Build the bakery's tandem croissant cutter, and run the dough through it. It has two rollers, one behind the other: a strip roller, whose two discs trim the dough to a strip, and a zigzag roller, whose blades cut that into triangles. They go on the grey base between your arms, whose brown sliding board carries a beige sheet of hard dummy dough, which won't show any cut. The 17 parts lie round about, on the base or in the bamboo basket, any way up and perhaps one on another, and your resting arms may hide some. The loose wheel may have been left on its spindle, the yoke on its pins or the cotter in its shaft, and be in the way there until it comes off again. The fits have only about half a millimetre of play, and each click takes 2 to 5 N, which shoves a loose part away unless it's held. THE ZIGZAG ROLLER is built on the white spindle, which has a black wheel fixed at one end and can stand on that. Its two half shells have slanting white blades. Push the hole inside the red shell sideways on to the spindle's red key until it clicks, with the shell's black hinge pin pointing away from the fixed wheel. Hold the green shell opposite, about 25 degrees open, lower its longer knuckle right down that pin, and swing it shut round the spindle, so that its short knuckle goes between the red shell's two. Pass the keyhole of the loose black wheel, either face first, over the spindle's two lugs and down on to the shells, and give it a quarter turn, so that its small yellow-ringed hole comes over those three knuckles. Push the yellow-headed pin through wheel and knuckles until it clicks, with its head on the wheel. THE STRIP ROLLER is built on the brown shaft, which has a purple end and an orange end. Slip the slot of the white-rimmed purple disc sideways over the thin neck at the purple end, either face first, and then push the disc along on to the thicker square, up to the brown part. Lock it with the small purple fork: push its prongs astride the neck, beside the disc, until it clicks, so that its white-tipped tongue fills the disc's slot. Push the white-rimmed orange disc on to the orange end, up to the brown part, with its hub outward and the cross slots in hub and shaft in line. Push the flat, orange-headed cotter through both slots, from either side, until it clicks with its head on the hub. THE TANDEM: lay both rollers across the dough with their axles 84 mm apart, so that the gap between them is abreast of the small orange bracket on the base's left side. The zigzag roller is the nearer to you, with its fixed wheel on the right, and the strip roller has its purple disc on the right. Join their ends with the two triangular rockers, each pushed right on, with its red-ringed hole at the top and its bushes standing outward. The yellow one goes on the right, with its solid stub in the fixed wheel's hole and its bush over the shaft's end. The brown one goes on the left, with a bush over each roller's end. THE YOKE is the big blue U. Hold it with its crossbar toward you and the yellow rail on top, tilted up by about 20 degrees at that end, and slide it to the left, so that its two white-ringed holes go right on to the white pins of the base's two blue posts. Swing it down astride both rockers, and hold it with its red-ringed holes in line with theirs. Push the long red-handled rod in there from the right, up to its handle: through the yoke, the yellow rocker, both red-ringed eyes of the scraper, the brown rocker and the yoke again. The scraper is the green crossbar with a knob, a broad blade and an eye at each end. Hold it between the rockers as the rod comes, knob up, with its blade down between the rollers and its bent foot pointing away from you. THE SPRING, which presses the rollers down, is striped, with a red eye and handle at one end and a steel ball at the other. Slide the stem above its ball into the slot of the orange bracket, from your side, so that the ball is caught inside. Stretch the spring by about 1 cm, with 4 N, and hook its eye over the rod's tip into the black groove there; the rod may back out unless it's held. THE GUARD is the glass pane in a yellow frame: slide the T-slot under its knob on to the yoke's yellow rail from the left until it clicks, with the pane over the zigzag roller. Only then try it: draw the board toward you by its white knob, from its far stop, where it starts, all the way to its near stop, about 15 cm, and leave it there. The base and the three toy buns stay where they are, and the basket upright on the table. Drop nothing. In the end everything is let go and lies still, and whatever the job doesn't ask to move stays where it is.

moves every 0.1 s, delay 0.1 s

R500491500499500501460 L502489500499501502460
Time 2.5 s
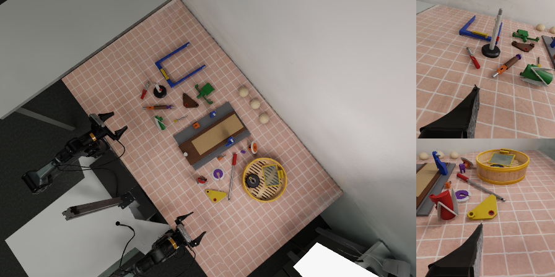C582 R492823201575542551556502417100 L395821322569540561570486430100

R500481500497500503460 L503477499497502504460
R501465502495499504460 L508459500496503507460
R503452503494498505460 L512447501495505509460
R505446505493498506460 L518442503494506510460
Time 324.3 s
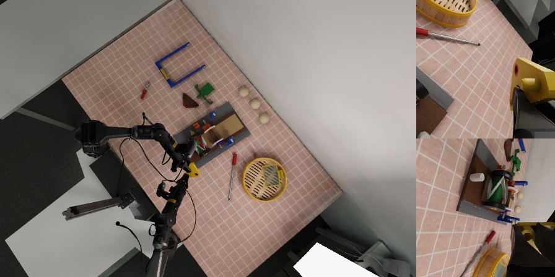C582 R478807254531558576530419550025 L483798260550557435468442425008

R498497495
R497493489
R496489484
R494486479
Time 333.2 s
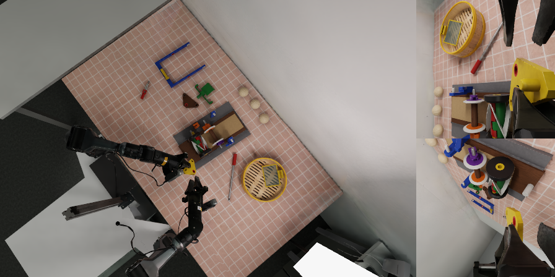C582 R488806251495553585429558460029 L481807265568571482429559461008

hold
R499504507
R499507513
R499508514501500500500
R501507513
R502506511
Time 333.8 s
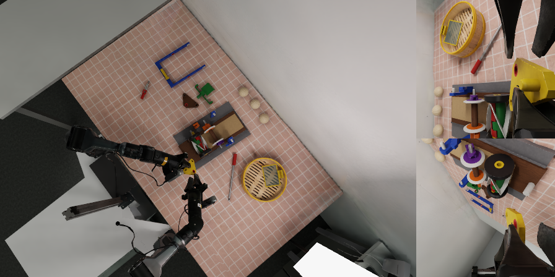C582 R487808254494552585428557460029 L481807265568571482429559461008

R503506510
R503506509
R503504507
R502503507
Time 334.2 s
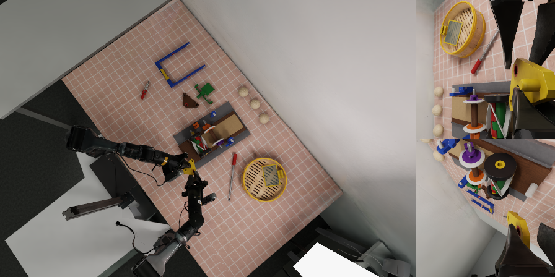C582 R487811257493552585428557460029 L481807265568571482429559461008

R502503507
R502503507
R503501505
R503499503
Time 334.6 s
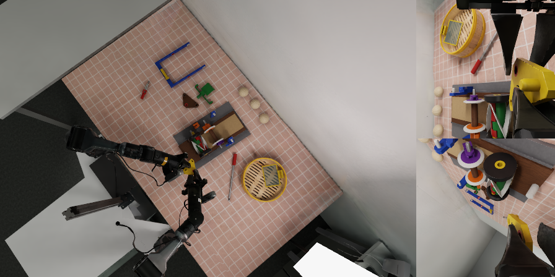C582 R487812259493552585428556460029 L481807265568571482429559461008

R503499502
R503499502
R503499501
R503498501
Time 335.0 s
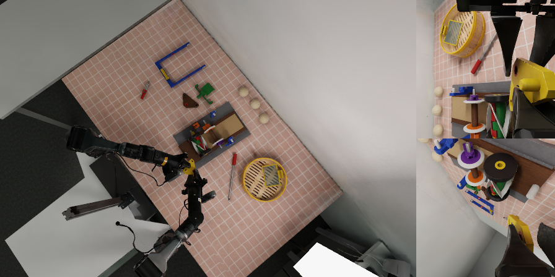C582 R487812259494552585428557460029 L481807265568571482429559461008

R502498501
R501498501
hold
hold
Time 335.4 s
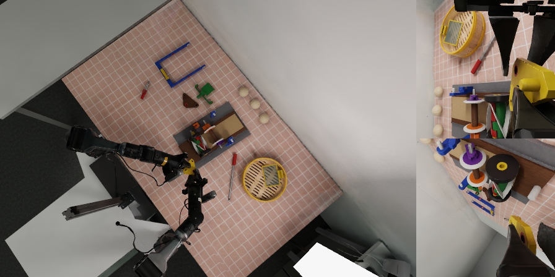C582 R488812259495552585428557461029 L481807265568571482429559461008

hold
R500500500500500500472
R500500500500500500472
R500500500500500500486
R500500500500500500493
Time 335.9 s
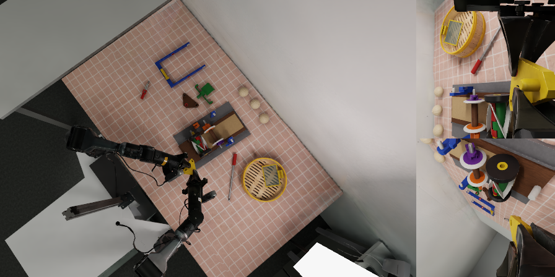C582 R488812259495552585428557461008 L481807265568571482429559461008

R500500500500500500493
R500500500500500500493
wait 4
L500500500500500500517
L500500500500500500517
L498498501500500500513
L495496501
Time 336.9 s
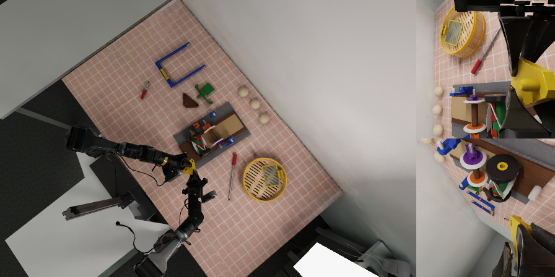C582 R488812259495552585428557461008 L481807265569571482429559461023

L491492502
L486490504
L481488505
L477488506
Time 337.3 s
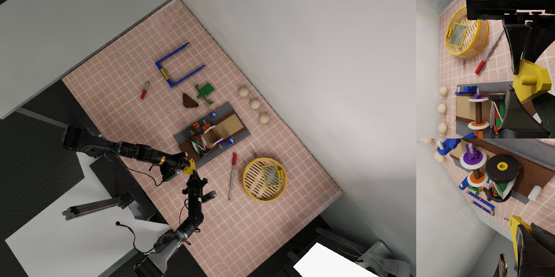C582 R488812259495552585428557461008 L479802265570569481430560461024

L482495505
L489502504
L494508502
L496510502500499503500
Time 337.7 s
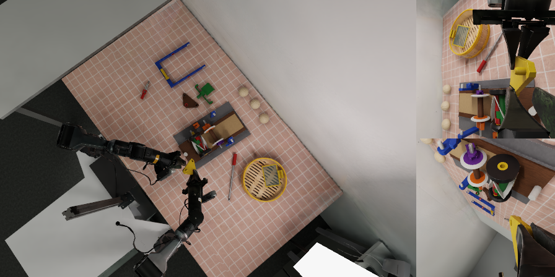C582 R488812259495552585428557461008 L475797266571568481431561461024

L496510502500500503500
L496509502
L497507502
L498504501
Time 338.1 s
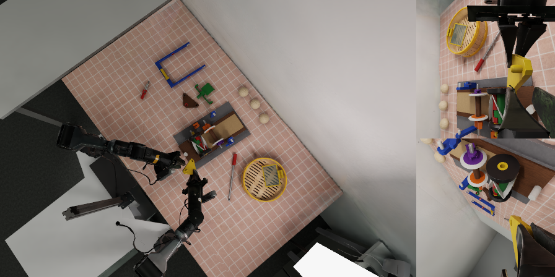C582 R488812259495552585428557461008 L474799266569570481430560462024

L499502500
hold
hold
hold
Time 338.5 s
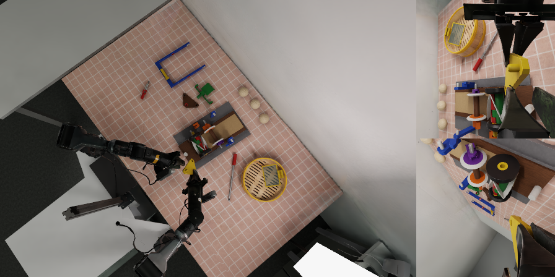C582 R488812259495552585428557461008 L474799266569570481429559462024

R503500501499498495493 L501502504499498502500
R507500502498496489493 L502504508497496503500
R513501504497494483493 L503506513494494505500
R517502505496493478493 L505507515491492507500
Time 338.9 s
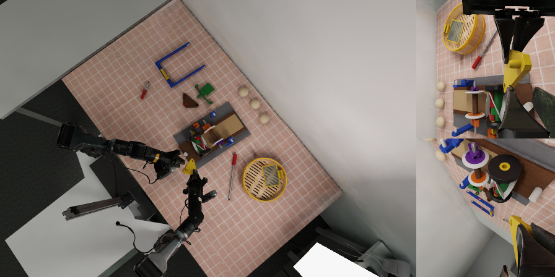C582 R489812260496553585433561459008 L474800268568571481429557459024

R519503505495492476493 L506509516490492508500
R521503506494492475493 L507508516489492508500
R523504507494493475493 L507508516489493507500
R524505508493494475493 L506507515489493507500
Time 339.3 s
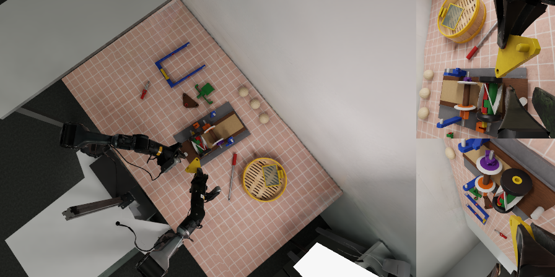C582 R494812262502557582454573450008 L474803274563575480429545446024

R526506509493495475493 L506506514488493507500
R527506509493495475493 L506506514488494507500
R528507509492496474493 L505506514488494506500
R527507510492497474493 L505507513488494506500
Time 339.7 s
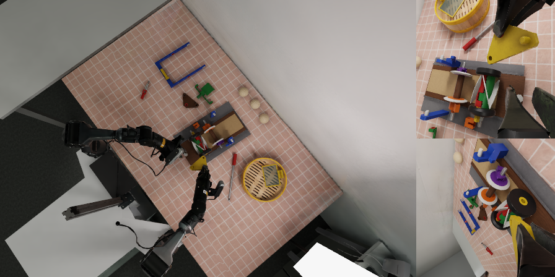C582 R501814265512561578477578442008 L475805280559577475431531435024

R527508511491497474493 L505507512487494506500
R527508512490498474493 L505507512487495506500
R526508512490498475493 L504508512487495505500
R525509511489498475493 L504508512487495505500
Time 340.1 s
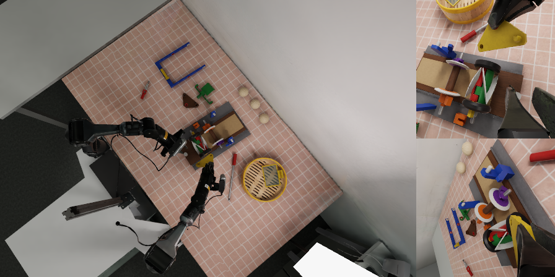C582 R509817269526564572500575434008 L476808284556577468435517426024

R523509511489498475493 L504509511486495505500
R521509511489498475493 L503510511486495505500
R519508510488498475493 L503510511486496505500
R517507510487498475493 L502510510486496505500
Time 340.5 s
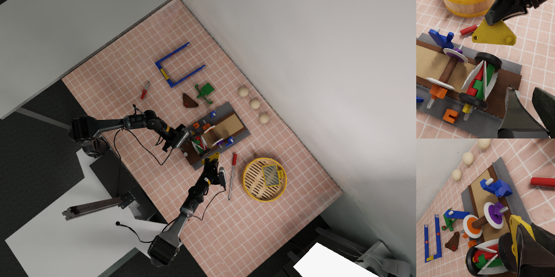C582 R514822273540564566520564426008 L476810289554574461440501420024

R514507508487499476493 L501512510486496505500
R512507507487499477493 L501512509486496505500
R510506507487498478493 L500514509486496505500
R508504507486497477493 L499515509486496506500
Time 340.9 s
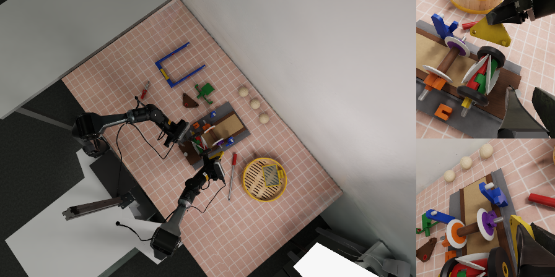C582 R517826276553562558536545419008 L476814293553571453446486417024

R505503507486497477493 L498517508486496506500
R504502506487497478493 L497518508486496506500
R504500503491498485493 L497514504489497504500
R503498503492498486493 L497513503490498504500
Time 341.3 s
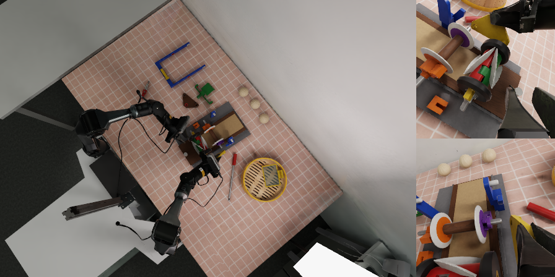C582 R517829279563557552549523416008 L476818297553566447452471417024

R501497504491498485493 L497512502491498504500
R502497503492498486493 L497512501492499504500
R500497504494498489493 L497511500493499503500
R499496505496500492493 L497509501495500502500
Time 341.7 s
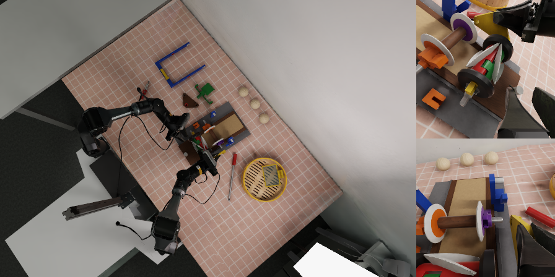C582 R516830280568554549554508416008 L475820299553563443456463418024

R499495506497500493493 L497508500495500502500
R499495506498500494493 L498508500495500502500
R500496504499500496493 L498507499496500502500
R502496501499501497493 L498506498497501502500
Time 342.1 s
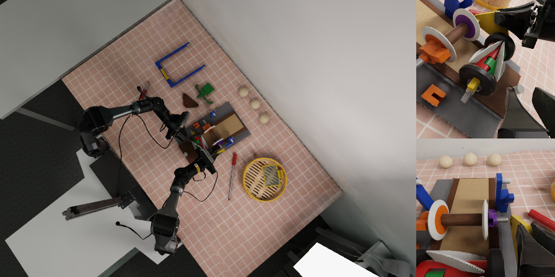C582 R514830282570552549556502417008 L475822300554561442458460419024

R503496500500502497493 L498505497
R504496499500502497493 L498504497
R504496499 L499504497
R504496499 L499504497
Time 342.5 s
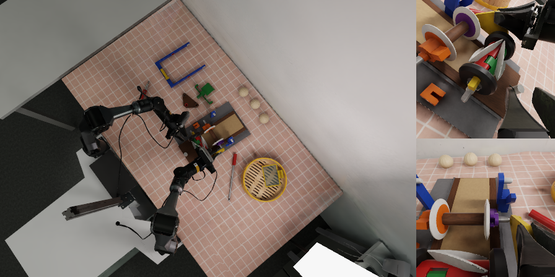C582 R514830283571551548556501417008 L475822300553561441458458419024

R503497499 L499503498
R502498500
hold
hold
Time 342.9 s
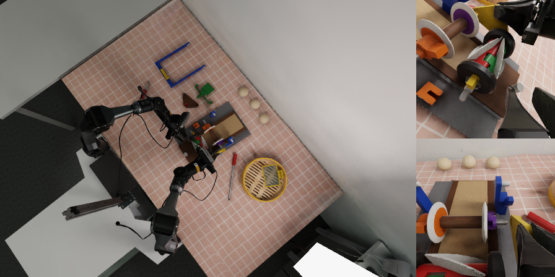C582 R515829283572550548555501416008 L474823299552561440458457420024

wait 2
R498500501
R497500503
R496499504
R496500505
R496500505500500501493
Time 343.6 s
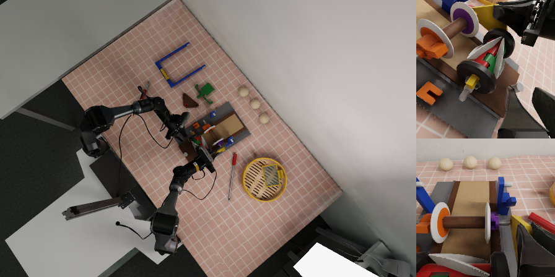C582 R514829284572550548555500417008 L474823299552561440458457420024

R496500505
R496500504
R496500505
R496500505
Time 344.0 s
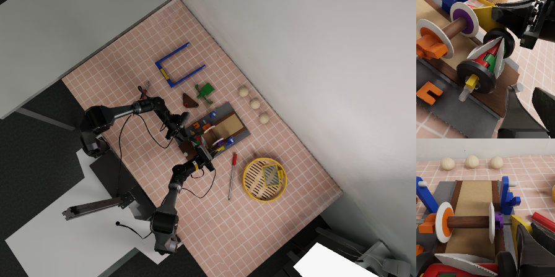C582 R513829285572550548555500417008 L474823299552561440458457420024

R496500505
R497500504
R498500502
hold
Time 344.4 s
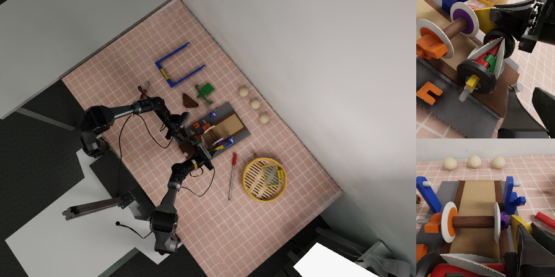C582 R512829287572550548555500417008 L474823299552561440458457420024

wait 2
R499500502
R498501504
R497500505
R496500505
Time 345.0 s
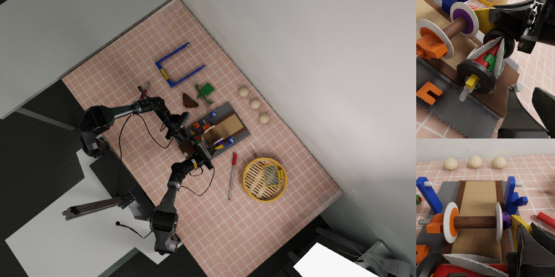C582 R512829287572550548555500416008 L474823299552561440458457420024

R497500503
R497500502
R497500502
R497500502
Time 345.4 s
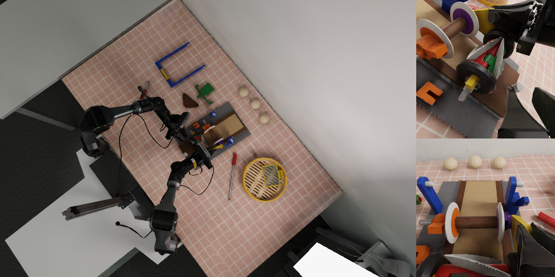C582 R512829288573550547554500416008 L474823299552561440458457420024

R497500502
R497500502
R498500502
R498500502
R498500502
R498500501
hold
hold
hold
R500501500
R501501499
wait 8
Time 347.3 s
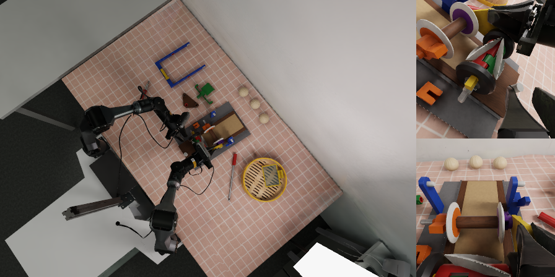C582 R511829288572550548555500416008 L474823299552561440458457420024

hold
R500500500
R500500500500500500517
R500500500500500500517
R500500500500500500513
hold
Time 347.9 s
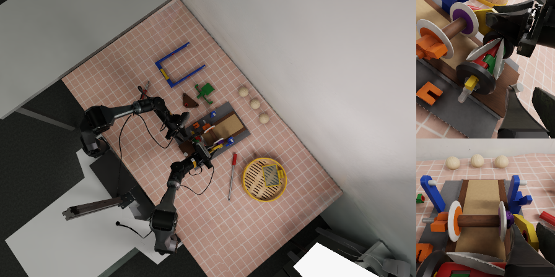C582 R511829288571551548556501417023 L474823299552561440458457420024

R501499499
R501499499
R501499499
R502499499
R501499499
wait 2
R501499499
hold
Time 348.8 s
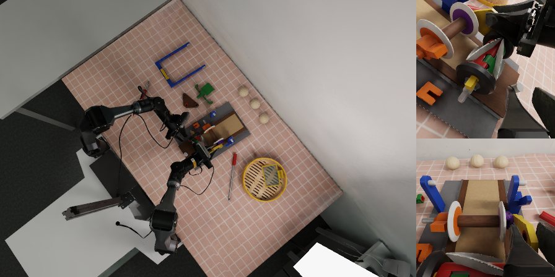C582 R511829288572551548555501417024 L474823299552561440458457420024

hold
hold
hold
R500500500500500500476
R500500500500500500476
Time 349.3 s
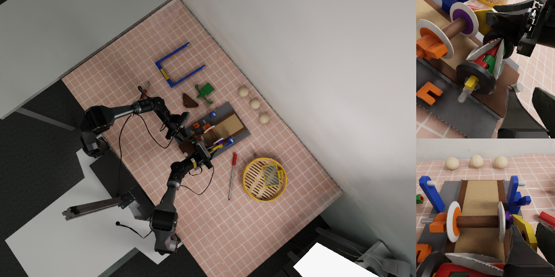C582 R511829288572550548555500417017 L474823299552561440458457420024

R500500500500500500490
R500500500500500500494
R500500500500500500494
R500500500500500500494
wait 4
L504495506503496499512
